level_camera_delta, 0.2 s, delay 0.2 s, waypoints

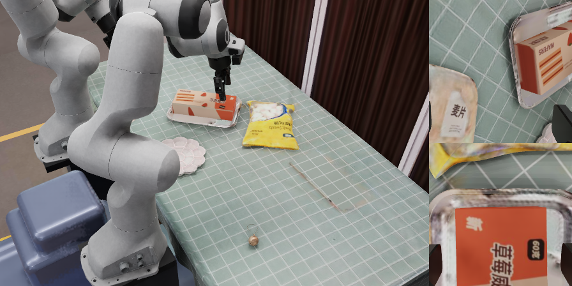R 35 928 1277, 17 99 -3, -20 1 -98, 85. L -299 860 1409, 55 79 -28, 70 -62 -36, 84. Camera 1029, 0 68 74, 100 0 0

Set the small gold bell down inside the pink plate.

R499505499499501500501 L500500500500500500499
